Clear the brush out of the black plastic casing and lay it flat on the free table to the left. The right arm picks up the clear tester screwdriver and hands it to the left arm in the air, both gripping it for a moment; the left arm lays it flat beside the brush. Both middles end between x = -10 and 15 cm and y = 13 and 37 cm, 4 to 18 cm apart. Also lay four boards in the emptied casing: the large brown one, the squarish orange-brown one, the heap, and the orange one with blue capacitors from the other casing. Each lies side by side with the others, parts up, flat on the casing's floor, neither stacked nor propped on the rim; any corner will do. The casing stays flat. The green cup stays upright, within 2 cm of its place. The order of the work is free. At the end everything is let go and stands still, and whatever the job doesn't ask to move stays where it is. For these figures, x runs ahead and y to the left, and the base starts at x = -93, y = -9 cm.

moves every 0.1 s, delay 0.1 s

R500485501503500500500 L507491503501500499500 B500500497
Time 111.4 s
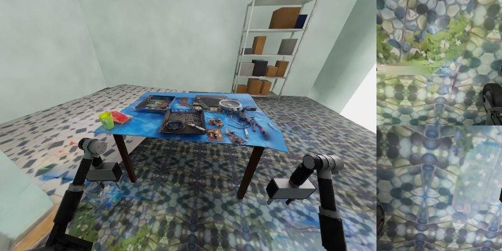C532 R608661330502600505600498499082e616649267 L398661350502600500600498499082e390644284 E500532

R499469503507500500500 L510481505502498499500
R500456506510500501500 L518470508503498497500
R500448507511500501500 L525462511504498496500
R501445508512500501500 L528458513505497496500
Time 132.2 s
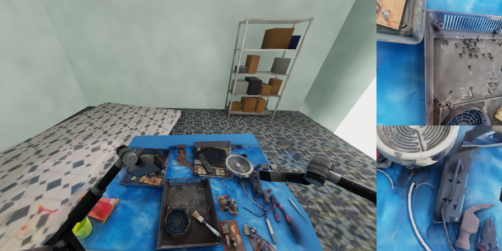C532 R610656369501577564600501497082e682596269 L456666374532591527594465506082e391644291 E500532

L529515488492494499500e517499505
L537517482490493500500e522498506
L543520478488491501500e526497507
L547520475488489501500e530496507
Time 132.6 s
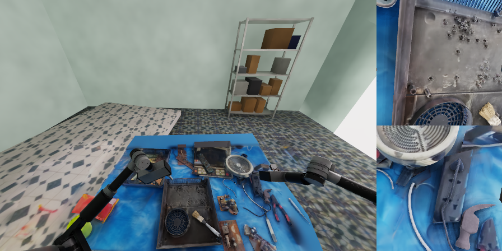C532 R610656369501577564600501497082e682596269 L469674367530594517592467522082e398644292 E500532

L548519473488488502500e532496506
L550518470488488504500e534494507
L548516469490488506500e535492506
L545513469492488506500e534492505
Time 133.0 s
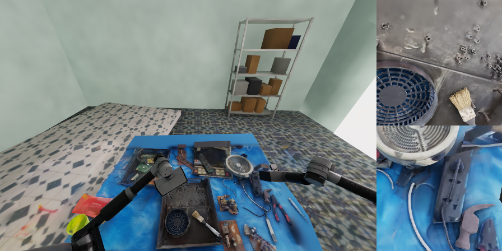C532 R610656369501577564600501497082e682596269 L489682354522597505587478544082e412642294 E500532

L542511468493488507500e534491504
L537508471495488508500e533490503
L534506474497488508500e531489503
L528504478498490507500e526490502
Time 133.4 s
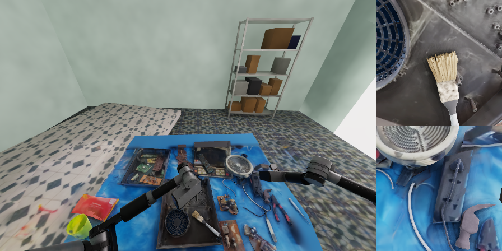C532 R610656368501577564600501497082e682596269 L506687341510599498578493563082e426638295 E500532

L523502481500491506500e523491501
L518501485501492505500e518492500
L512500490500495503500e513494500
L507499495500497502500e508496500
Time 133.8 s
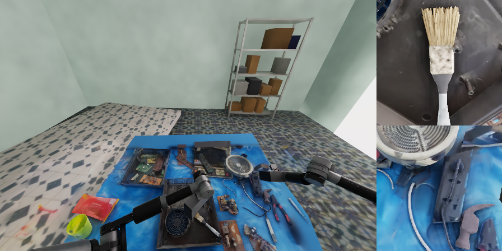C532 R610656368501577564600501497082e682596269 L514689333502600499569499572082e435635296 E500532

L503500498e503498500
hold
hold
hold
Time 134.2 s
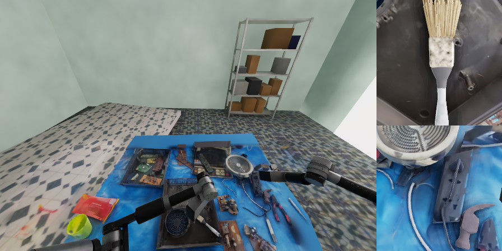C532 R610656368501577564600501497082e682596269 L515689332500600499568501574082e436634296 E500532

hold
L501503499502500498486
L503507497503500497486
L502507497502500498500
L501507498502500499486
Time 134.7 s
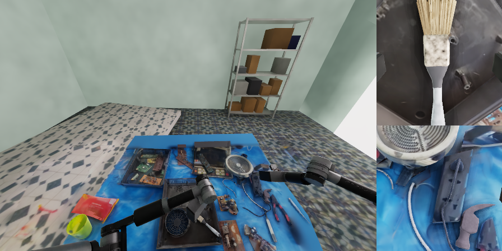C532 R610656368501577564600501497082e682596269 L516690332503600502568496574070e435635294 E500532

L501507498502500499486e501509487
L501507498501500498495e502509486
L502507498500500499485
L500506500500500500485
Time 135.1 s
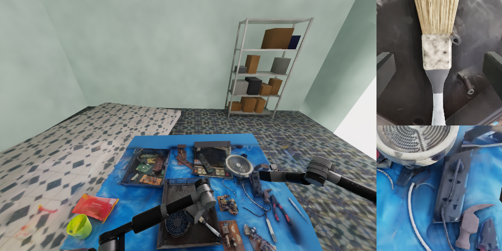C532 R610656368501577564600501497082e682596269 L517693332505600505567493574052e435638291 E500532

L500505500500500500495
L500505500
L500504500e504503493
L500504500e504503492
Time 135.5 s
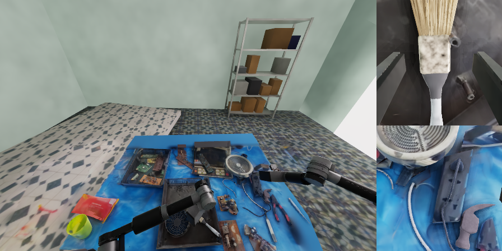C532 R610656368501577564600501497082e682596269 L517696332505600505568493573043e435639290 E500532

L501504499
L500503500
L500502500
L500502500
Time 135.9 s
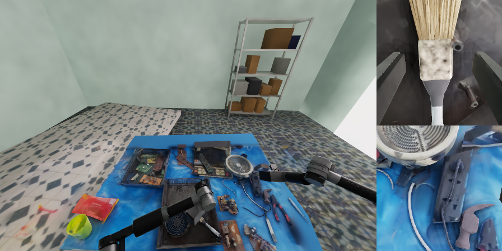C532 R610656368501577564600501497082e682596269 L517697332505600505567493574043e436640288 E500532

L500502500
L500502500
L500502500
L500502500e503502495
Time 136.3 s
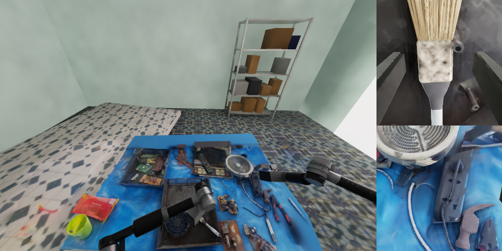C532 R610656368501577564600501497082e682596269 L517698332505600505567493574043e436640288 E500532

L500502500e503502494
L501502499
L500502500
hold
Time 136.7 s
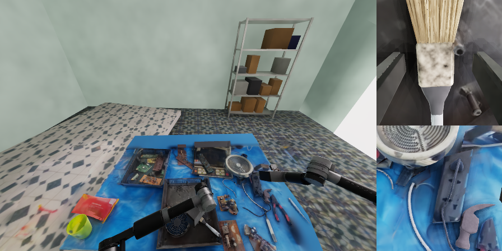C532 R610656369501577564600501497082e682596269 L517699332505600505567493574043e436641287 E500532

L500501500
L500501500
L500502500
hold
hold
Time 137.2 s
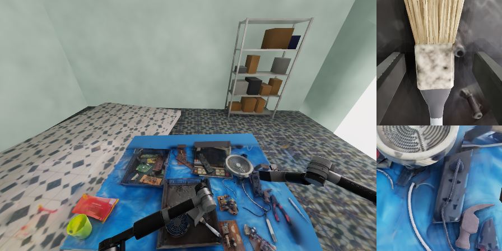C532 R610656369501577564600501497082e682596269 L517700332505600505567493574043e436641287 E500532

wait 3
L500501500
hold
L500501500
hold
L500502500
L501502500
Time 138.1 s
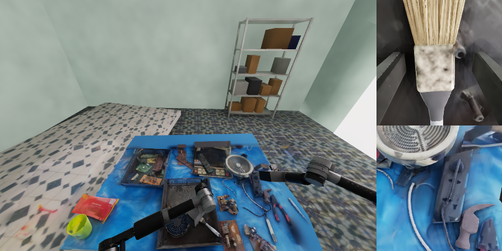C532 R610656369501577564600501497082e682596269 L517700332505600505567493573043e436641286 E500532

L500502500
L500502500
L500500500
L500500500
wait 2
L500501500500500500487
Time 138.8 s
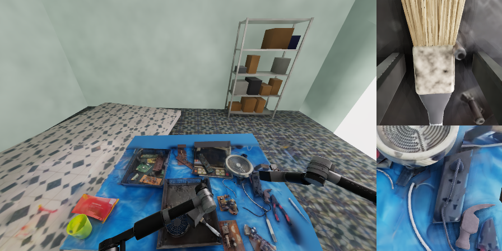C532 R610656369501577564600501497082e682596269 L517701332505600505567493573043e436641286 E500532

L500502500500500500487
L500501500500500500465
L500500500500500500467
L500500500500500500477
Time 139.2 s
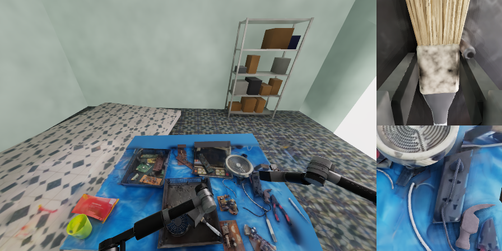C532 R610656369501577564600501497082e682596269 L518701332506600505567493573023e437641286 E500532

L500500500500500500477
L500500500500500500477
L500483500
L500466500
L491457503
L483450506
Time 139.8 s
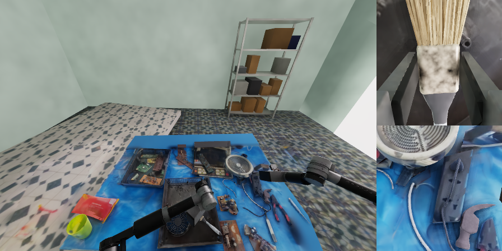C532 R610656368501577564600501497082e682596269 L516693331505600504568494573023e437640287 E500532

L481459507
L481470508
L490485505
L498497502e495497506
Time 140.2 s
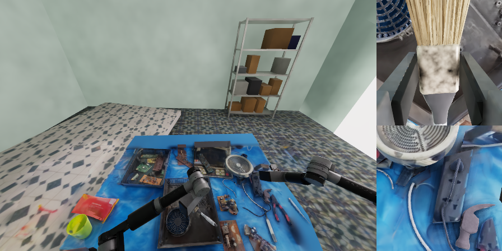C532 R610656369501577564600501497082e682596269 L509677334505600505567493573023e434638291 E500532

Le496497505
hold
hold
hold
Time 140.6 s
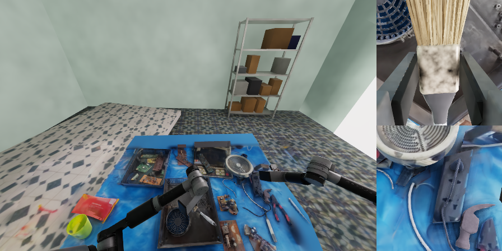C532 R610656369501577564600501497082e682596269 L509677334505600504568493573023e431638292 E500532

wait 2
L485506506e490503500
L446522522499501502490e464513498
L397536538500501506490e435519494
L361537544502501508490e415519489
L348528541503501509490e410513484
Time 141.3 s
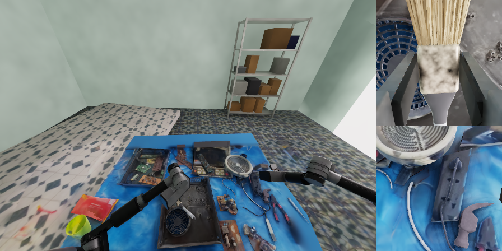C532 R610656369501577564600501497082e682596270 L471689350499600506571496571023e411643291 E500532

L363514531503500509490e422504484
L409503517503500506490e450500488
L463500506501500503490e480499495
L493500501
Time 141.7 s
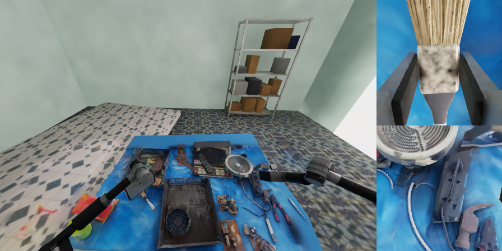C532 R610656369501577564600501497082e682596269 L432692360491599510571500571023e387646287 E500532

hold
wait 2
L500505500
L500510500
L499511499
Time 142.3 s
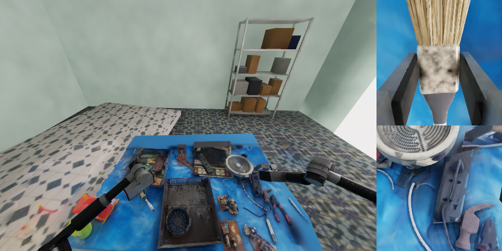C532 R610656369501577564600501497082e682596269 L432694360491599510571500570023e386646286 E500532

L499511499
L500512500
L500512500
L500511499
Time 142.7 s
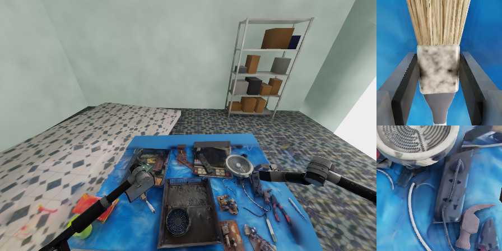C532 R610656369501577564600501497082e682596269 L432699360491599510571499570023e386647285 E500532

L500511499
L499510500
L499508500
L500505500
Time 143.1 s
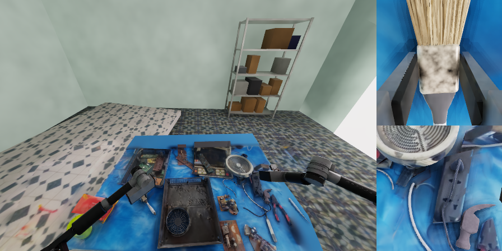C532 R610656369501577564600501497082e682596269 L432703360491599510571499570023e386648284 E500532

L500504500
L500503500
L500502499
L500501499500499501514
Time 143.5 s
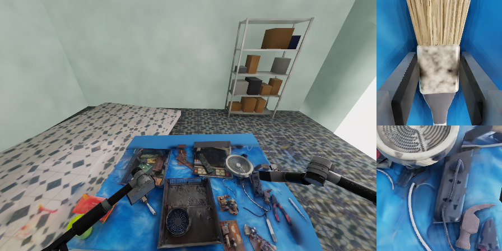C532 R610656369501577564600501497082e682596269 L432705360491599510571500570023e386648283 E500532

L500500500500499501514
L500500500500500500507
hold
hold
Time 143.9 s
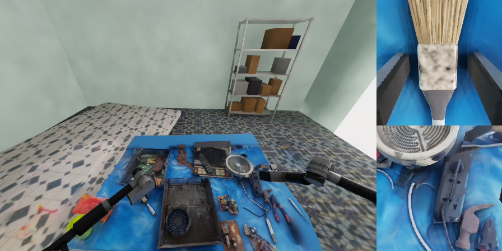C532 R610656369501577564600501497082e682596269 L432705360490599510571500571038e386648283 E500532

hold
L500486500
L500473500
L494464502500500500508
L486459504501500500508
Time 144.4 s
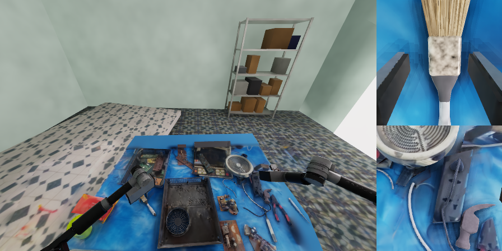C532 R610656369501577564600501497082e682596269 L432699359490599509571501570040e386647285 E500532

L479459507501500499517
L474462507500500499515
L472464507501500500518
L473464508501500500515
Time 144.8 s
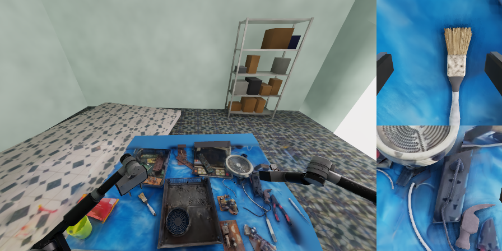C532 R610656369501577564600501497082e682596269 L422682361490599509571501570065e381643289 E500532

L478471506500500500511
L484479505501500500507
L492489503
L498497501
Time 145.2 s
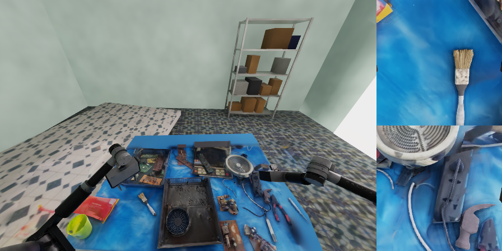C532 R610656369501577564600501497082e682596270 L414671364490599510571500570081e377640293 E500532

hold
hold
R494506496498500500500e497503504
R478522486492499500500e487512515
R457539472485499500500e473524528
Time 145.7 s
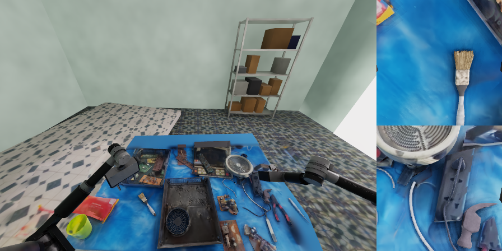C532 R608658368502578562600501497082e680598272 L414671364490599510571500570081e377639293 E500532

R438552455479498500500e458537535
R424555438475496500500e446546534
R420550426474496500500e438551527
R422540420474495500500e435551518
